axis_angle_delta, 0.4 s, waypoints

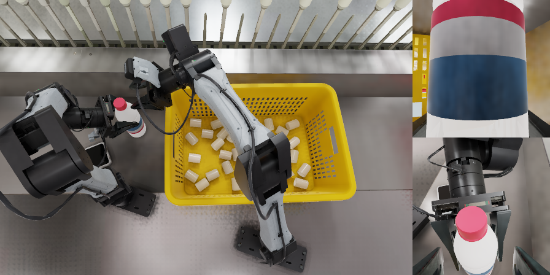R 242 249 224, -43 77 -47, 88 48 -2, 56. L 221 279 118, 53 -68 -52, 79 62 0, 60. Camera -1 -7 830, 31 7 -95, 32 -95 3

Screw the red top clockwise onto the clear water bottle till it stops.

right position: -2.2 2.5 -1.1; rotation: 0.25 0.51 0.82 0.7; gripper: 5.6
left position: -0.1 0.2 -0.5; rotation: 0.79 0.51 -0.35 0.8; gripper: 5.0
